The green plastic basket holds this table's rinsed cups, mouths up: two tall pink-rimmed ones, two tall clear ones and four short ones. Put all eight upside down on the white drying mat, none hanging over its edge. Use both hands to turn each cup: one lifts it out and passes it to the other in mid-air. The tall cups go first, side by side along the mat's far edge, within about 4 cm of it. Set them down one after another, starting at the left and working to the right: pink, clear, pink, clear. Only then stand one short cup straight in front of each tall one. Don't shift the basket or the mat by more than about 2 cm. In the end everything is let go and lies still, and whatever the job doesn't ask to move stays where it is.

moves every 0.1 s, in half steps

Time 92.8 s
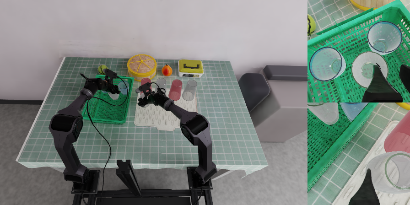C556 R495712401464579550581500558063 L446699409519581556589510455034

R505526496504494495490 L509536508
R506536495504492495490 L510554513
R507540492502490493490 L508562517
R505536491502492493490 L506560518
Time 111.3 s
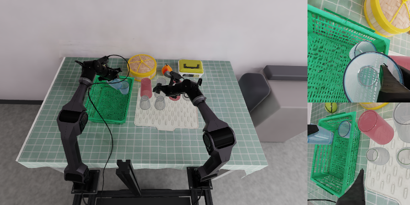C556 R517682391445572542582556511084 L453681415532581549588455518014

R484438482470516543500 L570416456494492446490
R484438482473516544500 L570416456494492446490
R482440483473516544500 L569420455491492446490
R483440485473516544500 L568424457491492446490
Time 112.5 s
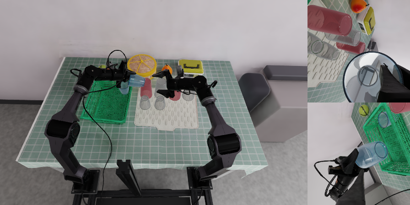C556 R508658385418542540526588460084 L481657399574546549527413541014

R492462496475518542500 L548436470498494461490
R495468496480514536500 L540444474500496467490
R496474498482512532500 L533448477501496472490
R499482498489508521500 L521458484502498480490
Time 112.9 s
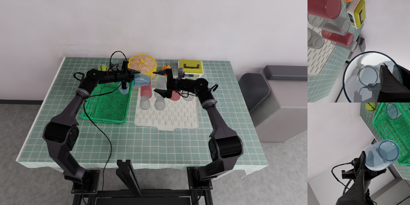C556 R507653384416533543508586450084 L487653396578536551513411544014

R500488500493504513500 L511466489503500488490
R500492500496500508500 L507470489505502494490
R500494500 L504474489505502494490
R502494499 L504474489505502494490
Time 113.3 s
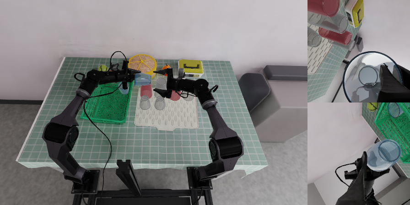C556 R506652384416530544504585448084 L487652396579534551510411545014

R502496499 L504472489506502495490
L505472491506502495490
L505472491506502495490
L505472491506504495490
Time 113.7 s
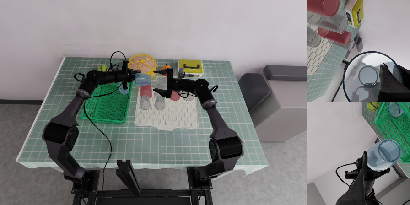C556 R506652384416530544503585448084 L487652396579534552509411545014

L504472489505504496490
L506472488505504496490
L506472488505504496490
L506472488506504495490
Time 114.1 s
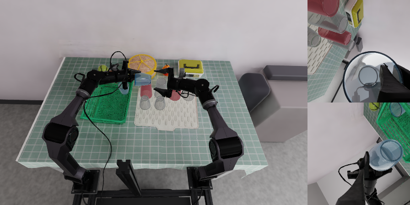C556 R507651385415529545501585448084 L487652396579534552509411545014

L504472489505504496490
L506474488505504496490
L506472488505504496490
L504472489505504496490
L504472489505504496490
L506472488505504496490
L506472488506504495490
L504472489505504496490
L504474489505504496490
L506472488505504496490
L506472488505504496490
L506472488505504496490
R478512514 L504472489505504496490
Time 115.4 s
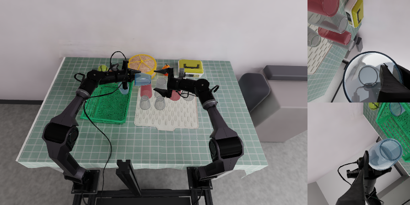C556 R507651384415529544502585448084 L487652396579534552509411545014

R455524527 L506472488505504496490
R437532539501500502500 L505476491505504496490
R426530545504500505500 L505476491505504496490
R447514536504500505500 L504476489505504496490
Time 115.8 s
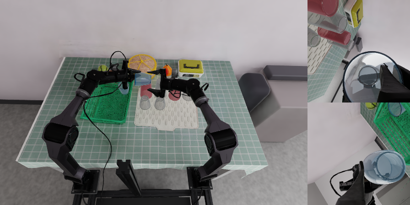C556 R497659389414529542502584446084 L487651396579534552509411545014

R462506527505502504500 L505478491505504496490
R472498519 L505478491505504496490
R481494515504502502460 L504478489505504496490
R487492510504502502460 L504478489505504496490
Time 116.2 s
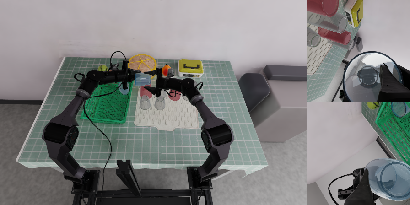C556 R494660392414528543501585447066 L487651396579534551509411545014

R491490502504500502472 L505476491505502496490
R494498502502500499482 L504476492504502495490
R493498501502500499483 L504476492504502495490
R493498501500500500483 L505476491504502495490
R494498502 L505476491504502495522
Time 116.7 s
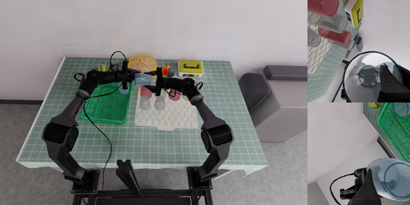C556 R494659393414527543500585447061 L487651396579534551509411544013

R493498501 L504476492504502495522
R493498501 L504476492504502495517
R493494501 L505480494
R494494499 L504480492
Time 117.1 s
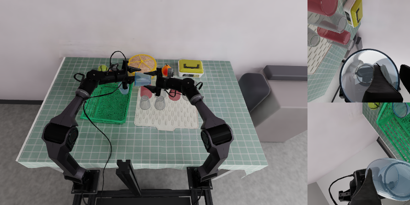C556 R494660393414527543501585447061 L487651396579533552509411544034

R494494499 L505480491
R494494499 L504480492
R500494500 L497478490
R506494501 L490478487
R518494501 L474476482
R531496501 L462478477
R544502499505496491490 L455490481504506505500
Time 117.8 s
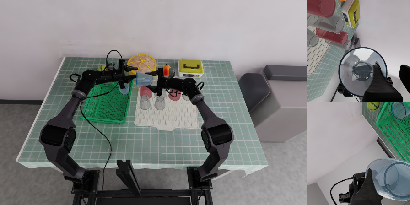C556 R497661394414528543501584446061 L483648395579532553507410543034

R549506498511494481490 L456500486503508510500
R552512492518488471490 L459514493506510518500
R555516493522486463490 L460522501510510525500
R558516493524482459490 L462528509513512533500
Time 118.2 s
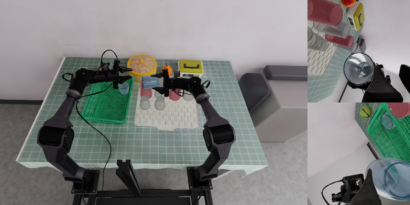C556 R505666394417538540516586452061 L476650394577538551517410540034

R559520495524482456490 L462538517511512537500
R559528495526482455490 L463550524511514540500
R560536496524482453490 L464558528510514543500
R562540498524482453490 L465562530513514546500
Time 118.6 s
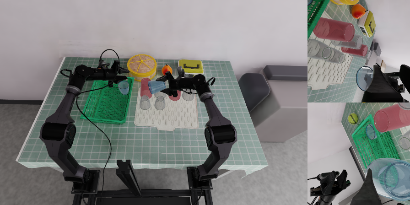C556 R515672393424553537541584465061 L470657399571550550538414533034

R563540499524482453490 L464562533512514549500
R564544501524482453490 L466564534512514549500
R565548503524482453490 L464566535512514549500
R564552504524484453490 L469568534512516549500
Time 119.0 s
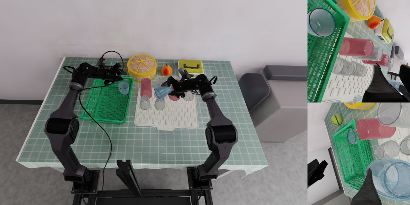C556 R525681393434566535564574480061 L464667405559564550561424525034

R562556502524484453490 L471568535512516551500
R562556505524484453490 L474564538512516551500
R562550508527484454490 L474564538514516550500
R559548510527486454490 L473562541515514549500
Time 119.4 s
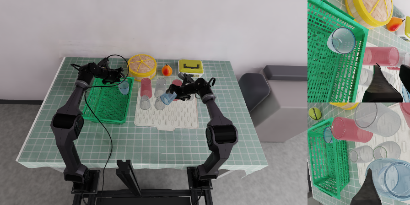C556 R534692393447577536581558494061 L459678410544575550580443515034

R555548513529486452490 L473560544515514549500
R549548515529486452490 L474558545517512548500
R541548517529484452490 L476556544516512546500
R529544518530482454490 L476552541515512542500
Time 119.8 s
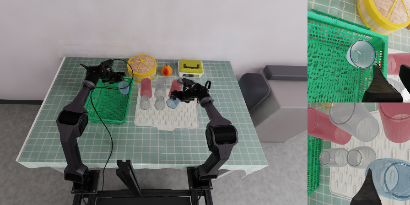C556 R543702394464584541593537507061 L455688416528580553593464506034

R522538518528484458490 L480546536512512539500
R515522516523488467490 L486532528509508528500
R511516517521488471490 L490524526508508524500
R505514516518490474490 L493520523509506518500
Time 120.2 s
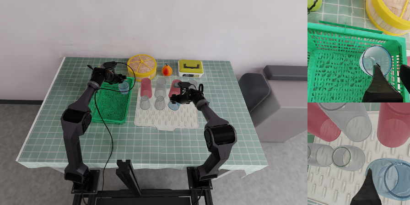C556 R545708396475585547597519517061 L453694420517582555598479501034

R504516515517492477490 L493518521508506517500
R504514515514494479490 L493516518507506515500
R503512513512494483490 L495520514505504514500
R503510513513496485490 L497520512504504512500
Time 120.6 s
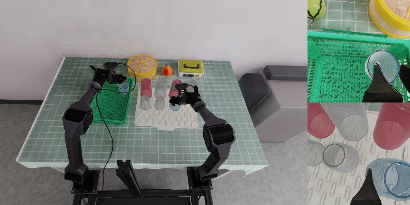C556 R546711397482585550597508522061 L451696422513581558599486498034

R500508513512496486490 L497520512503504510500
R501508514512496486490 L497524510501504512500
R500502513510496490490 L498520507501504507500
R499498511509498495490 L501512504
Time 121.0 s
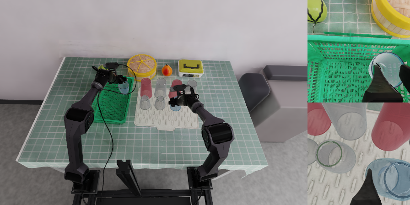C556 R546713398486584552597501524061 L451698424510581558599490497034

R497494510506498498490 L501508502
R496494508506500498490 L501508502
R498492507506500498490 L501508502
R498492507507500499490 L501508502
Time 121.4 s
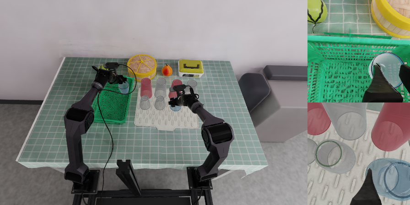C556 R546713398487584552597500524061 L451698424510581558599490497034

R499492508506500501490 L501508502
R496492508506498501490 L501508502
R496490508507498499490 L501508502
R496490508507498499490 L501506502
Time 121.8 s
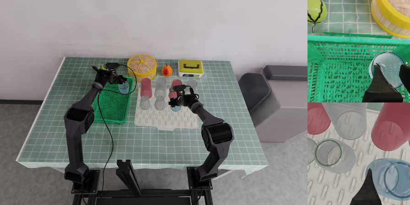C556 R546713398487584552597500525061 L451699424510581558599490496034

R496490508
R495490509
R493490508
R495490506
R496490508
R496490508
R493490508
R495490509
R495490509
R496490508
R495490506
R493490508
R495490509
R495488509
R496490508
R493498511506496498490 L491518505
R491508512508494497490 L482536509
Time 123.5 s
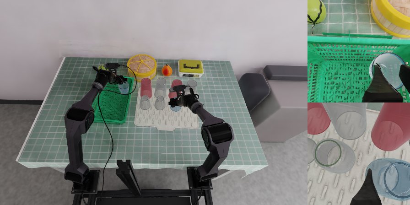C556 R546714398487584553597500525061 L451700424510580559599491495034

R490514513506492495490 L484556515
R493516513508490494490 L486566518
R494512512508490494490 L492564519
R493508511509492495490 L495558516
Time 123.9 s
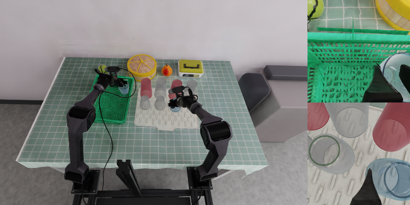C556 R546717399487584553596497529061 L449710427510581558600492495034

R493504511508494497490 L497542512
R493500511506494498490 L496530508
R495498509506496498517 L495514504499496498466
R493498508504496499517 L494506502499496498466
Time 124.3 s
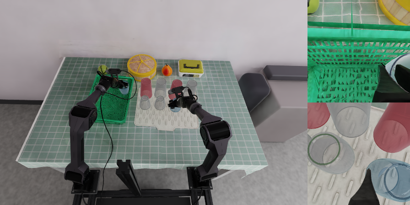C556 R546718399487583553595495531070 L450714428510581558600492494017

R493498508504498499513 L493502501499496498481
R495496506 L494502499499498498488
R495496506 L494502499499498498488
R495496506 L494502499500498500488
R495484504 L492490496
R496472501 L491480492
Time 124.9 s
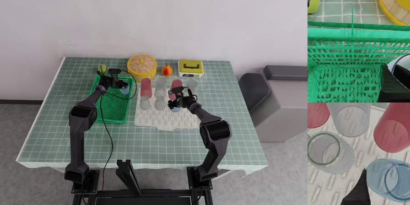C556 R546718399487584553595495531076 L450715428510581558600492495013

R497450492 L489458486
R499426486 L487436483
R492412486501504512500 L483414478495494491490
R484410489496508521500 L480402478494490482490
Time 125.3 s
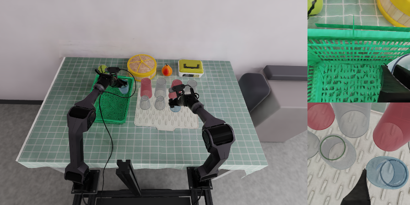C556 R545710397485584552595498531076 L449708426510582556599491495013

R471414489490512533500 L483396475490488470490
R469418489487516538500 L486394473486486463490
R467418490485518542508 L501398466484484457490
R464420490483520543508 L515402461482484453490
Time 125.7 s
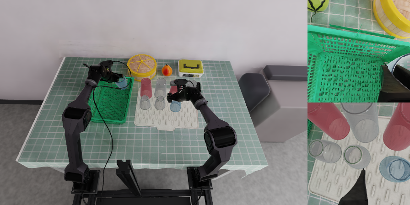C556 R540699395473584546596519522082 L447695423521583551596473505013

R464420490483520546505 L530408457483482452490
R464420490483520546500 L542412453482482451490
R464422490483520546500 L549416449484482449490
R464424490481520545500 L554420448484482449490
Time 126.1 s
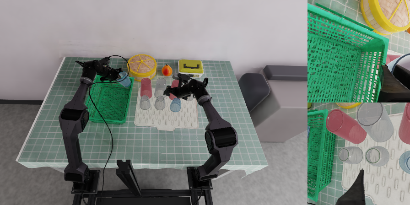C556 R533689393457581541590543508084 L454684417537581546586451517013

R466426489481520545500 L557424446484482449490
R466428489481520545500 L559434442484482449490
R467430487481520545500 L560444441482482451490
R469432489481520545500 L564446443484482449490
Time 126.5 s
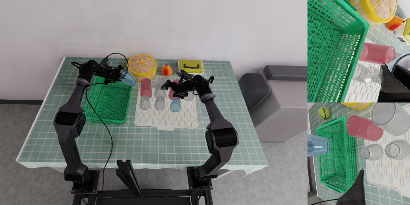C556 R527680391443574537577563493084 L463676409551574544569434531013

R469432489481520545500 L567446446486482450490
R467430487481520545500 L566446449486482450490
R467428487481520545500 L564448448486482450490
R467428487483520546500 L560450451485482448490
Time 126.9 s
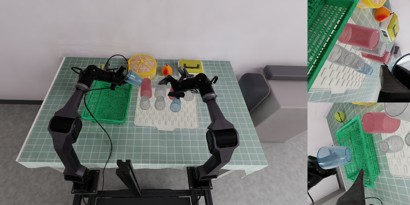C556 R521672389431563535559577476084 L473671400564564543547423544013

R466430486483520546500 L556452452485480448490
R466432486483520546500 L554452453485480448490
R467436487481522545500 L550452456485482448490
R468442492482520542500 L545454460486484453490
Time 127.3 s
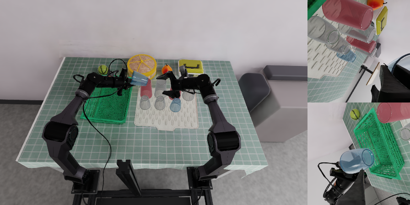C556 R515664387422551537539585464084 L480667394572552545524419554013

R475454494489516531500 L531462471490488465490
R478460492489514529500 L523466477492488471490
R480464490490512526500 L518468478494490472490
R481466492491512525500 L517470479494492472490
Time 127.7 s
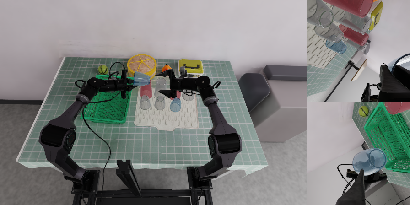C556 R511658386417540540520587454084 L485665390577542548505421561013

R482468493493510521500 L515470481494494476490
R488474494495508514500 L512474486498496484490
R489476493495506514500 L510474487499496486490
R489476493494508515500 L509476485498496484490
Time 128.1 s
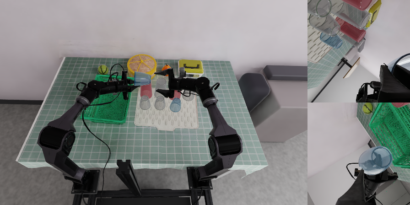C556 R509656385416535541512586450084 L487664389578537550497422563013

R487474493493508518500 L511476484497496482490
R488474494493508518500 L511474484499496483490
R491478495497506512500 L509476485500498487490
R496484495499504508500 L506476488503500490490
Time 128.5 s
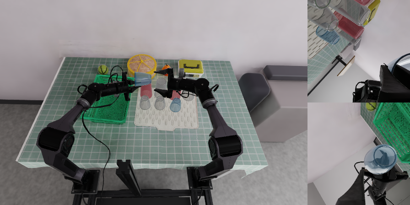C556 R507653385415531543504585447084 L488663388579533551490424565013

R498486497 L503478490502502493490
R499488496 L501480492
R498488494 L503480490
R498488494 L501480492
R496490495 L501480492
R498488497 L501480492
R499488496 L501480492
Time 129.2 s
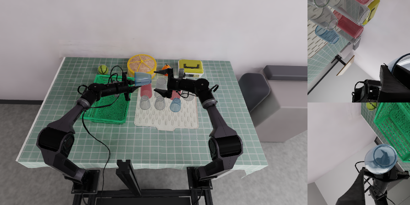C556 R507653385415530543503584447084 L488663388579533551490424564013

R499488496 L501480492
R498490497 L501484494
R499490496 L501490494
R499488496 L500496497
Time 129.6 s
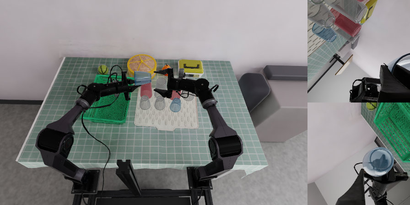C556 R507653385415530543503584447084 L488661387580531552489424564013

R499488496 L500498497
R496490495
R496490495
R498490497
R499490496
R499490496
R499490496
R499488496
R496488495
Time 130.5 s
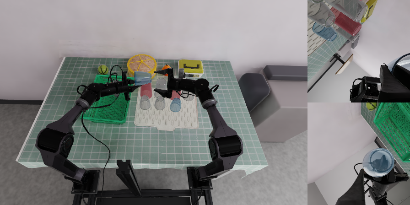C556 R507653385415530543503584446084 L488660387580531551489424564013

R496488495
R499488496
R499488496
R476494508503502500500
R455498520503500498500
R436504532
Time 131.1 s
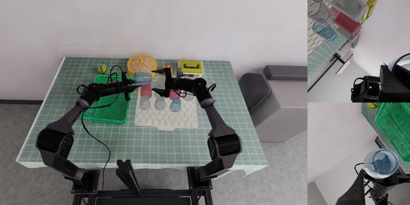C556 R503653386414530542503585447084 L488660387580531551489424564013

R429512542502500496500
R444512536
R460508526
R480502513500502497460
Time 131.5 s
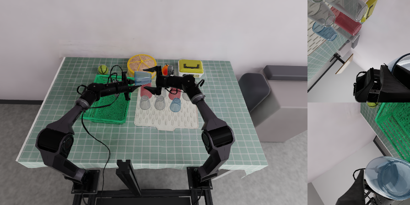C556 R493656390414531541505585447078 L488660387580531551489424564013

R493496511502502499460
R498494507502502499472
R498498504502502499480
R500498503502502499480
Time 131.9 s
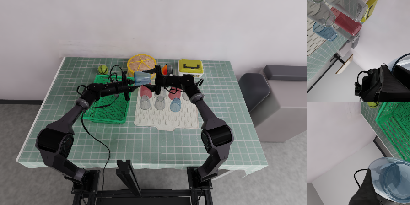C556 R493656391414531541505585447064 L488661387580531551489424564013

R500498503502502499480
R500498503 L500498500500498500522
R500498503 L500498500500498500522
R500498503 L498500501500498500517
R500498503 L500502503
